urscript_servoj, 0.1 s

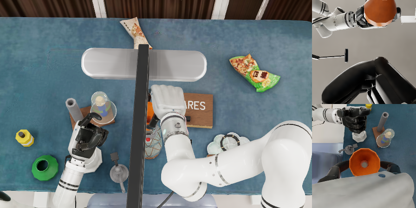R joints 116 -54 23 -123 54 75 -41, 384 4 318, 0 50 -87, 100 1 1, 65, tips -1 89 131, -12 145 148, -18 70 92, -34 75 80, -51 77 69. L joints -34 -106 2 -76 84 98 -94, 350 136 306, 1 -50 87, 100 2 0, 38, tips -1 95 122, 17 129 147, 20 69 88, 37 74 78, 53 77 69. Camera 7 -18 1209, 42 0 -91, 0 -100 0
servoj([2.0188, -0.9418, 0.3952, -2.1492, 0.9403, 1.3024, -0.7116]) # right
rq_move(96) # right
set_thumb([-0.001, 0.089, 0.131]) # right
set_index([-0.012, 0.145, 0.148]) # right
set_middle([-0.018, 0.070, 0.092]) # right
set_ring([-0.034, 0.075, 0.080]) # right
set_little([-0.051, 0.077, 0.069]) # right
servoj([-0.5907, -1.8496, 0.0276, -1.3241, 1.4693, 1.7122, -1.6445]) # left
rq_move(162) # left
set_thumb([-0.001, 0.095, 0.122]) # left
set_index([0.017, 0.129, 0.147]) # left
set_middle([0.020, 0.069, 0.088]) # left
set_ring([0.037, 0.074, 0.078]) # left
set_little([0.053, 0.077, 0.069]) # left

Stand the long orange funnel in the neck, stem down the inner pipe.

servoj([2.0059, -0.9711, 0.3815, -2.1460, 0.9104, 1.3062, -0.6911]) # right
rq_move(136) # right
set_index([-0.012, 0.146, 0.148]) # right
rq_move(145) # left
set_index([0.017, 0.128, 0.146]) # left
